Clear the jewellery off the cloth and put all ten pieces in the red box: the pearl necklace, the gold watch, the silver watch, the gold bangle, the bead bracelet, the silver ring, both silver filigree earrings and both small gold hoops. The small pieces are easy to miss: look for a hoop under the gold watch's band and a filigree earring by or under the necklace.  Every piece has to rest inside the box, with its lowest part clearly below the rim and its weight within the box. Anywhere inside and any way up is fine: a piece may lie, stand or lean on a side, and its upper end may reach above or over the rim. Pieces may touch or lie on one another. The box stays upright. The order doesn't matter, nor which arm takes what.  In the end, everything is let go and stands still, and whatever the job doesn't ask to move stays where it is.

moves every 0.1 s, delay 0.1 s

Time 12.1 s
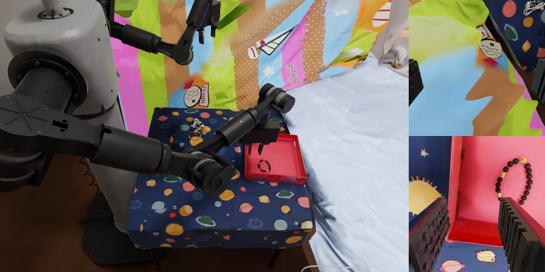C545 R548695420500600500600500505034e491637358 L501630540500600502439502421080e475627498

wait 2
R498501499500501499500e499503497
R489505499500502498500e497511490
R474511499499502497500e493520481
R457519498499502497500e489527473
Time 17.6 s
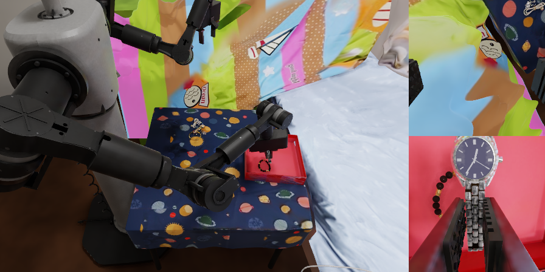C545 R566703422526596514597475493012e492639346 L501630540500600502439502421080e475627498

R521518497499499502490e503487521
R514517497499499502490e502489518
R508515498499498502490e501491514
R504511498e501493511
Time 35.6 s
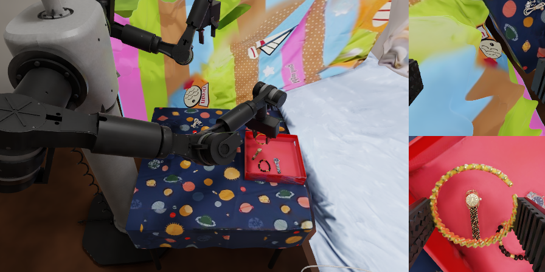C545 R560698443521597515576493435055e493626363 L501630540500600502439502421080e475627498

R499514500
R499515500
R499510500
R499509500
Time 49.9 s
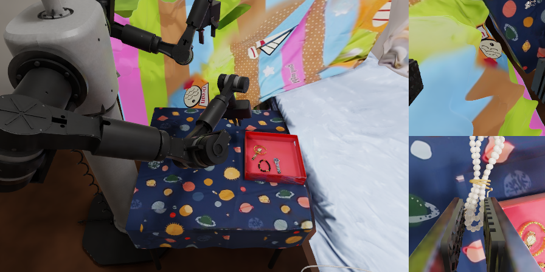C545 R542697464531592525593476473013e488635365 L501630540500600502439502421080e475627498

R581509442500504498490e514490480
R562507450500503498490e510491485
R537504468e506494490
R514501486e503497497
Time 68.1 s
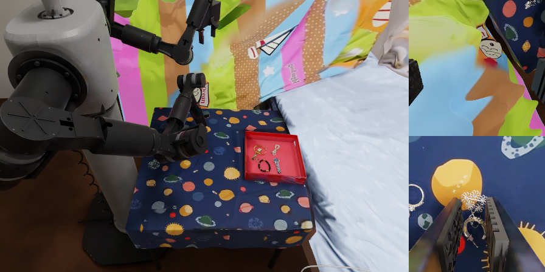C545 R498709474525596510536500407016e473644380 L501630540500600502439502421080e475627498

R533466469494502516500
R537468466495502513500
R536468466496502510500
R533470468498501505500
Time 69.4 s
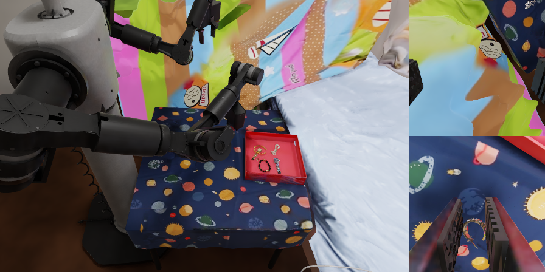C545 R529691443501600500535500406016e490630366 L501630540500600502439502421080e475627498

R564531420e513505454
R541520442e508503469
R517508474e503501487
R503502495
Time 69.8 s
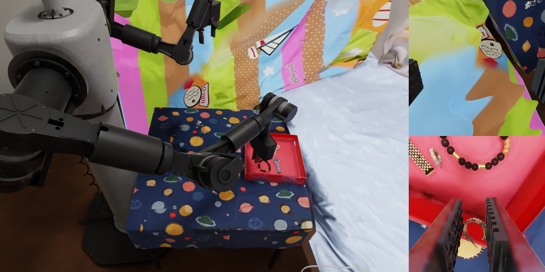C545 R551701416500600499534499406016e495632351 L501630540500600502439502421080e475627498

hold
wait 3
R500506500
R500512500
R499514500
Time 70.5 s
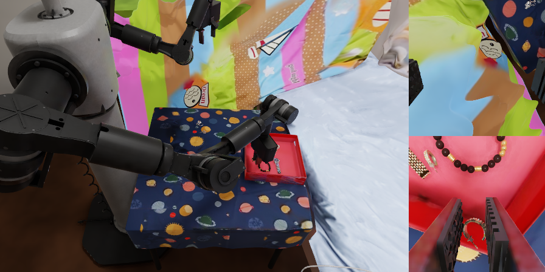C545 R551703416500600500533500406016e494632351 L501630540500600502439502421080e475627498

R499514500
R499509500
R500509500
R500512500
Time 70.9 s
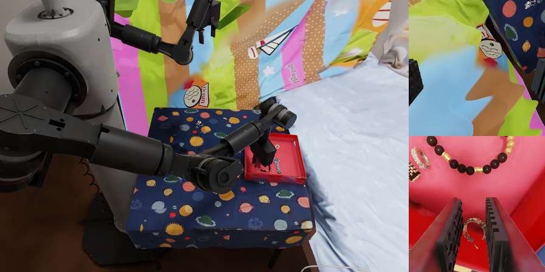C545 R551708416500600500533500406016e494634351 L501630540500600502439502421080e475627498

R499514500
R499514500
R499509500
R500503500500500500514
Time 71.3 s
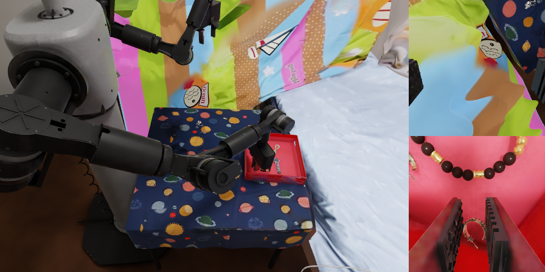C545 R551713416500600500533500406016e493635352 L501630540500600502439502421080e475627498

R500501500500500500512
hold
hold
hold
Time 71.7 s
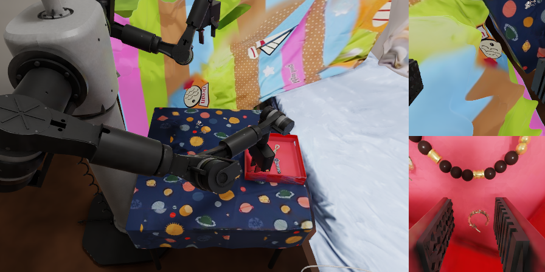C545 R551714415500600500533500406028e493635352 L501630540500600502439502421080e475627498

hold
R500491500
R500482500
R497469505502493496512
R494458510504486493512
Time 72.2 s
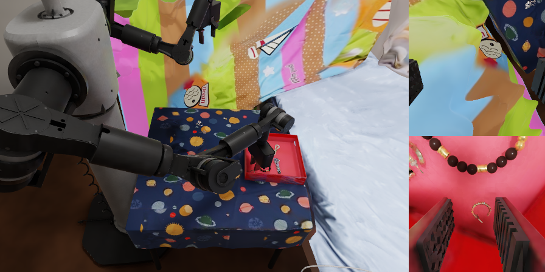C545 R550709417501600500536500407032e493635351 L501630540500600502439502421080e475627498

R489461515504484492500
R484465520505484492500
R490481512503491495500
R498496502
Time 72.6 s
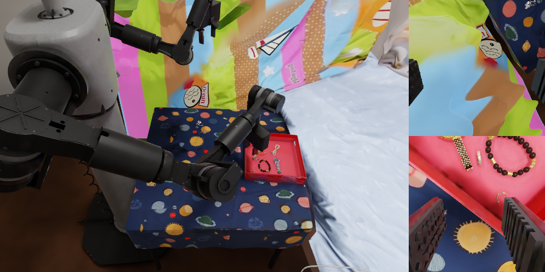C545 R545693424511599508555501417040e494635345 L501630540500600502439502421080e475627498

hold
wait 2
R492508512e497503509
R469527543500497500500e487511531
R440543578500493499500e474518555
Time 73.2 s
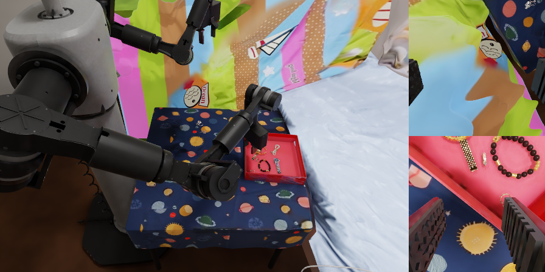C545 R543696428512599508556499417040e492637349 L501630540500600502439502421080e475627498

R415546600501490497500e462520570
R404537604503489496500e455516571
R412522590505490497500e458509560
R440509559504492498500e471503538
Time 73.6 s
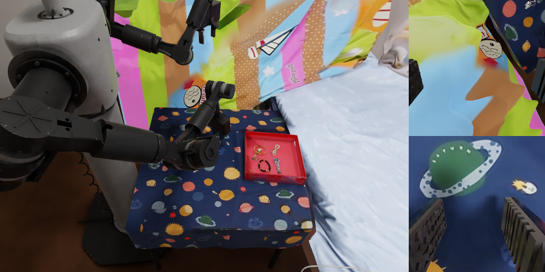C545 R511713467516598512566498425040e479643372 L501630540500600502439502421080e475627498

R474502523501496500500e487501516
R494500505
hold
hold
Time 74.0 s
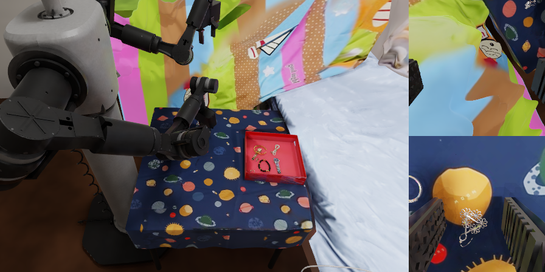C545 R500715477516598515569499428040e473644381 L501630540500600502439502421080e475627498

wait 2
R499500499
R499501499
R499502499
R499502498
R499502498
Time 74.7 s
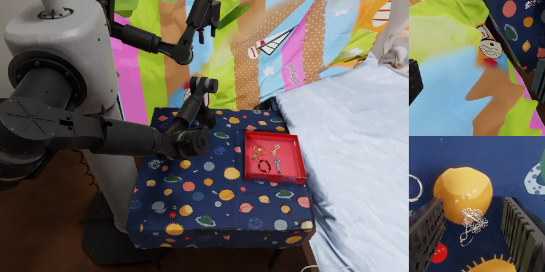C545 R500715477516597515570499428040e472644381 L501630540500600502439502421080e475627498

R499502498
R499502499
R500502500
R500502500
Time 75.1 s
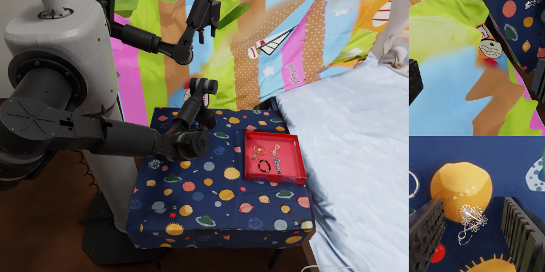C545 R500715476516598515570499428040e472645380 L501630540500600502439502421080e475627498

R499502500
R500502500
R500503500
R500503499
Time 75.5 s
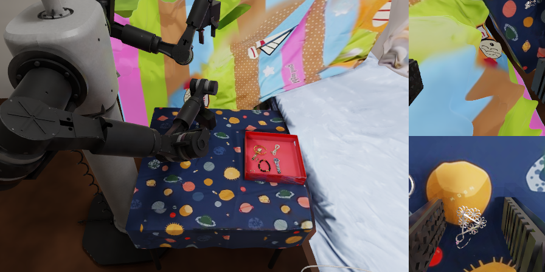C545 R500716476516598515569499428040e472645380 L501630540500600502439502421080e475627498

R499502499
R500502500
R500503500
R500503499
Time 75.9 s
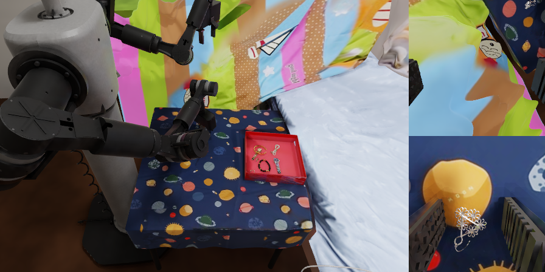C545 R500717476516598515569499428040e472645380 L501630540500600502439502421080e475627498

R500500500
R500500500
R500500499
R500499499
hold
hold
R500501500
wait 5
R500501500
hold
hold
hold
hold
R500501500500500500460
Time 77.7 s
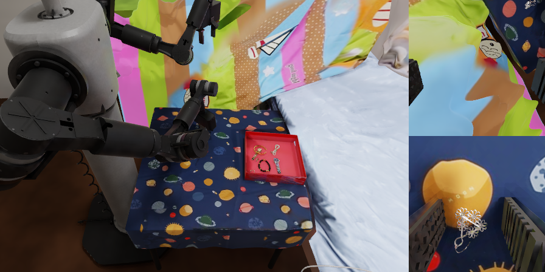C545 R500718476516597515570499428040e472646380 L501630540500600502439502421080e475627498

R500501499500500500460
R500501499500500500477
R500500500500500500480
R500501500500500500480
